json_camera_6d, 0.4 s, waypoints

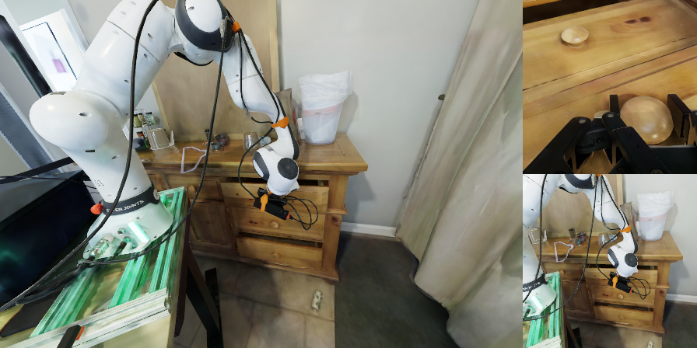R 39 137 805, -13 45 88, -92 -39 6, 47. Camera 299, -10 -88 -46
{"arm": {"position": [0.039, 0.137, 0.805], "rotation": [-0.371, 0.806, -0.462, -0.920, -0.388, 0.061], "gripper": 0.047}}

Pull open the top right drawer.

{"arm": {"position": [0.015, 0.179, 0.731], "rotation": [-0.367, 0.802, -0.471, -0.920, -0.387, 0.058], "gripper": 0.007}}
